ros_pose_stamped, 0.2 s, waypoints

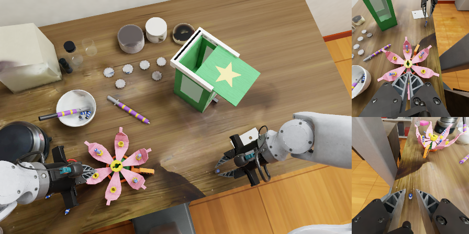R 176 -207 61, -5 70 -72, 100 8 0, 21. L 256 126 134, 7 -54 -84, -100 -7 -4, 0. Camera 142 -34 870, 26 -11 -96, -27 -96 4
right_pose: {position: {x: 0.1758, y: -0.2074, z: 0.0610}, orientation: {x: -0.627, y: -0.682, z: -0.257, w: 0.275}}
right_gripper: {position: 0.0206}
left_pose: {position: {x: 0.2555, y: 0.1262, z: 0.1342}, orientation: {x: 0.698, y: -0.658, z: 0.220, w: 0.181}}
left_gripper: {position: 0.0000}

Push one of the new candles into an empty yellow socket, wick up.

right_pose: {position: {x: 0.1758, y: -0.2078, z: 0.0607}, orientation: {x: -0.627, y: -0.682, z: -0.257, w: 0.275}}
right_gripper: {position: 0.0214}
left_pose: {position: {x: 0.2431, y: 0.1245, z: 0.1230}, orientation: {x: 0.707, y: -0.644, z: 0.219, w: 0.192}}
